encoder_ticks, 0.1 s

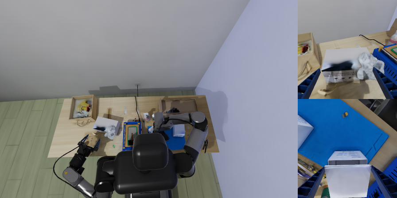R joints -84 -56 86 -123 96 -78 -37, 253 -121 131, -9 -6 -99, -57 82 0, 92. L joints 29 15 54 -108 -69 -76 -13, 235 418 207, 90 -35 -27, -36 -93 1, 101. Camera 21 -26 1299, 44 -2 -90, -7 -100 -1
1092,1407,3024,653,3143,1161,1625,92,2380,2214,2666,814,1258,1182,1905,101

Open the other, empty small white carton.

1094,1402,3026,645,3148,1162,1627,101,2380,2214,2666,814,1258,1182,1905,101
